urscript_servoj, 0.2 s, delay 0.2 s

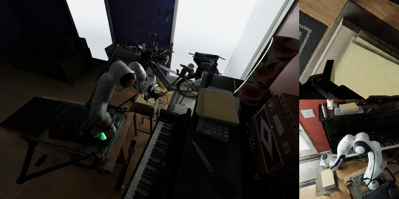R joints 19 25 35 -130 -28 149 -38, 440 -295 72, 1 1 -100, -39 92 0, 88. Camera -556 -518 1102, 69 17 -70, 23 -97 0
servoj([0.3254, 0.4309, 0.6126, -2.2734, -0.4923, 2.6043, -0.6586])
rq_move(1)

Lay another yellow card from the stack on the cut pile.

servoj([0.3943, 0.5348, 0.5318, -2.2249, -0.5899, 2.6499, -0.6399])
